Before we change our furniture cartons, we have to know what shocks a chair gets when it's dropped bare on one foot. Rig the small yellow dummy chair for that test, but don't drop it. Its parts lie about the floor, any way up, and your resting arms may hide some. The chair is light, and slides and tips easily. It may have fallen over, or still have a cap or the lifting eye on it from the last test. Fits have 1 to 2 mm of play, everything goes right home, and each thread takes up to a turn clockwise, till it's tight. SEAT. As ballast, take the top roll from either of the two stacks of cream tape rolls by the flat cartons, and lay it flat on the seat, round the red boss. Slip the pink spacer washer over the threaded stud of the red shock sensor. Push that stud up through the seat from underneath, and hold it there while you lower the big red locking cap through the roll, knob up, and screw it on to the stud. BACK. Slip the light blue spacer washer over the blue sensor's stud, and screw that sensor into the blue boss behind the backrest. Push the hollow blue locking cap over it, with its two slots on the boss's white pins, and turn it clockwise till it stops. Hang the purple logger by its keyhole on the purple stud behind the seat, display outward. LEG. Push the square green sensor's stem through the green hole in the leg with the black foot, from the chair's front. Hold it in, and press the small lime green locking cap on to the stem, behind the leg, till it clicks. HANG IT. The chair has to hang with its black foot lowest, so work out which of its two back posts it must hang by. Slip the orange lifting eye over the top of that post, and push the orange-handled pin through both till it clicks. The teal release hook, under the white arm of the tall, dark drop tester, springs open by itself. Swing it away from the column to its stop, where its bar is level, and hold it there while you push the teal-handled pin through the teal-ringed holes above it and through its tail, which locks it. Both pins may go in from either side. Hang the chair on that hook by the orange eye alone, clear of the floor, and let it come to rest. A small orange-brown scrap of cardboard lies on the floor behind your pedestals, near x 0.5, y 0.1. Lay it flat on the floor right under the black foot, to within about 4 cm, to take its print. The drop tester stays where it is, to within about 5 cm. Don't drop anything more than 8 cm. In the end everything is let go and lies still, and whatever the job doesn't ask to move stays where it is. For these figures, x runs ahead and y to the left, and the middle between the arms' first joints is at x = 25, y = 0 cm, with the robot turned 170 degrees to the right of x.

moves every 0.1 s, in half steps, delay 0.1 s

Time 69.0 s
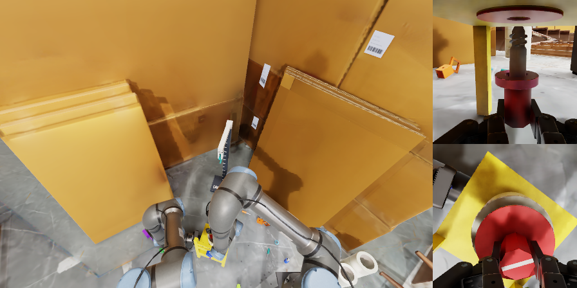C545 R506820359500600500595500533034 L509873359599500486486499401026

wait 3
L500494500
L500490500
L499492502
L499496502
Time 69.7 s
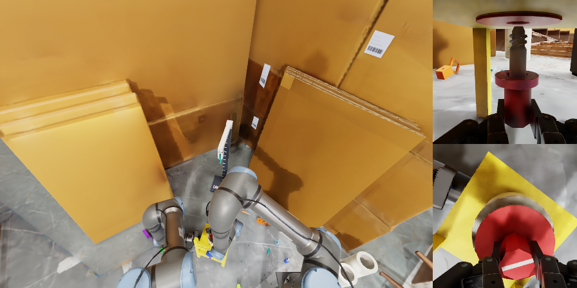C545 R506820359500600500595500533034 L509872359599500486486499401026

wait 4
L499498502
L499496502503500499490
L500494500
L503494499
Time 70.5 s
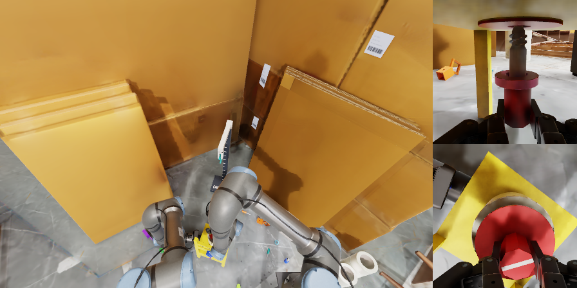C545 R506820359500600500595500533034 L508872359599500486486499401026

L502494501
hold
L500496500
hold
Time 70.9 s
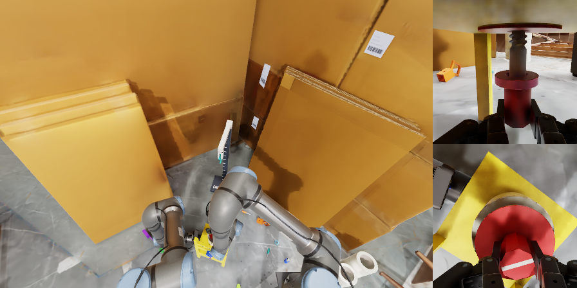C545 R506820359500600500595500533034 L508871359599500486486500401026

L500496500
L500494500
L500494500
L501494498
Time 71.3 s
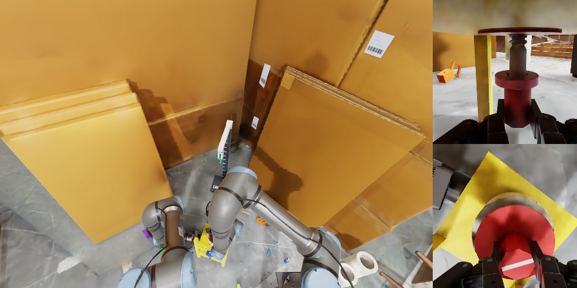C545 R506820359500600500595500533034 L508870359599500486486500401026

L500496500
L500494500
L500496500
L502494501
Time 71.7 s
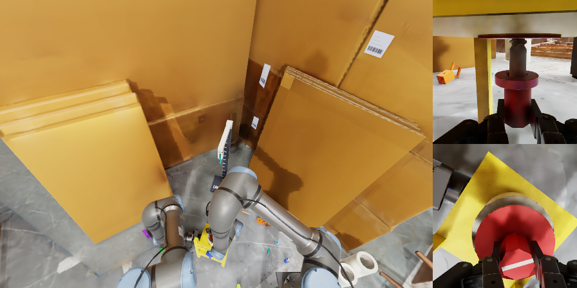C545 R506820359500600500595500533034 L508869359599500486486500401026

L502494501
L502496501
hold
hold
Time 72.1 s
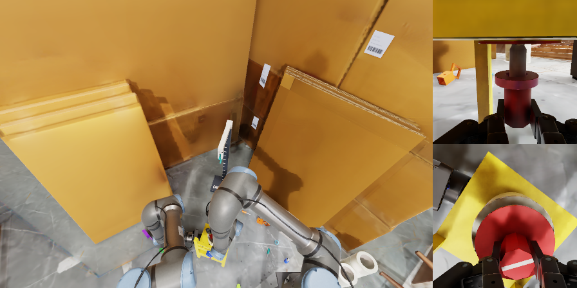C545 R506820359500600500595500533034 L509868359599500486486500401026

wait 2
R500504500 L500494500
R501510498 L500488500
R500508500 L500480500
L500480500
L500480500
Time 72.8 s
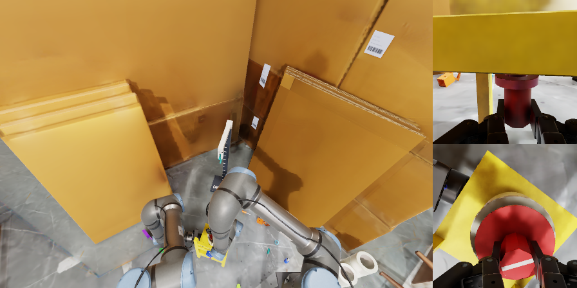C545 R506821359500600500595500533034 L509866359599500486486500401026

L500480500
L500482500
L500482500
L500488500
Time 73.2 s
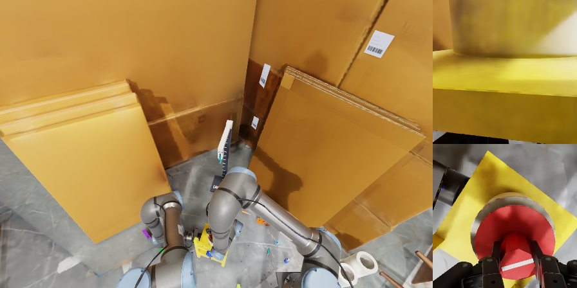C545 R506821359500600500595500533034 L509863359599500486486500401026

L500492500
L500496500
L500494500
L500496500
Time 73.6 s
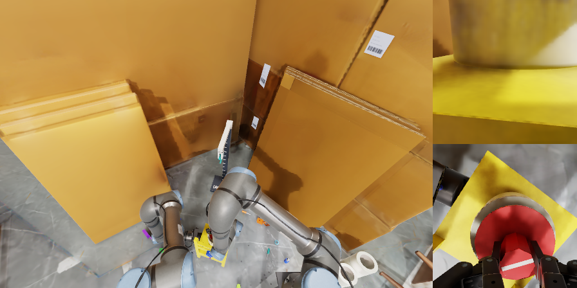C545 R506821359500600500595500533034 L509861359599500486486500401026

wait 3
R500502500
hold
R501504498
R501506498
R501508498
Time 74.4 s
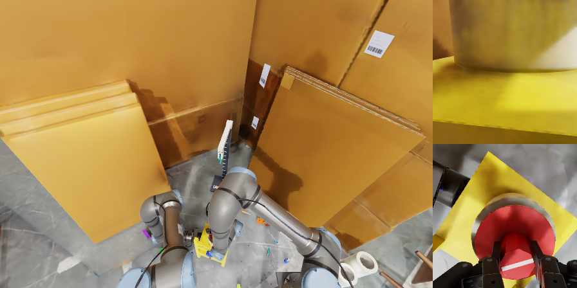C545 R506821359500600500595500533034 L509861359599500486486500401026

R501508498
R501508498
R501508498
R501508498
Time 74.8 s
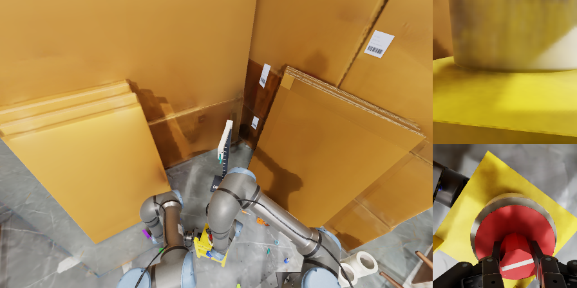C545 R505822359500600500595500533034 L509861359599500486486500401026

R501506498
R501504498
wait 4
R499500502502510501490
R500502504502518501490
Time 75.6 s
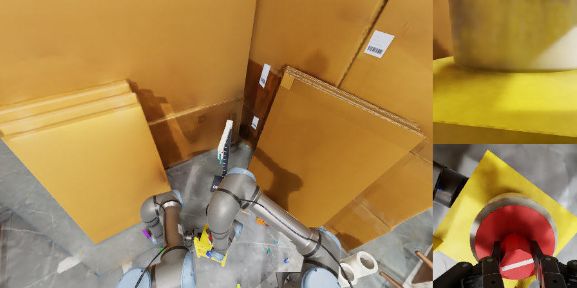C545 R506823359500600500595500532034 L509861359599500486486500401026

R500502504500524500490
R503502503500524500490
R503500499500526500490
R502502496500526500490
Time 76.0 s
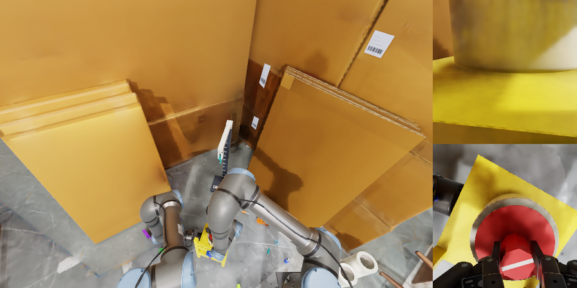C545 R505824359500600500598500518034 L509861359599500486486500401027

R500504496500526500490
R498504495500524500490
R497504497500524500490
R496502498500524500490
